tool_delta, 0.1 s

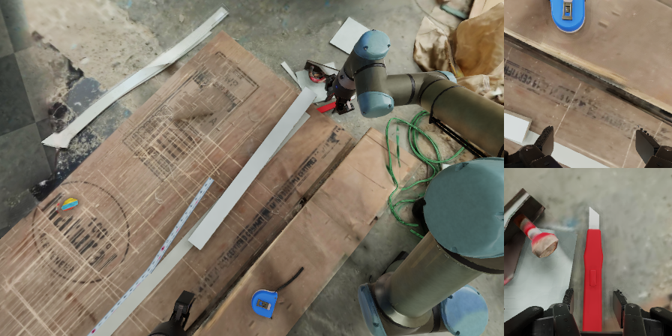R 282 875 377, -2 100 -6, 41 -5 -91, 46. L -161 670 -243, 0 100 0, -29 0 -96, 87. Camera 842, 0 99 17, 100 0 0

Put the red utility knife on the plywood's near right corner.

R500500500500500500460 L500500500500500500501
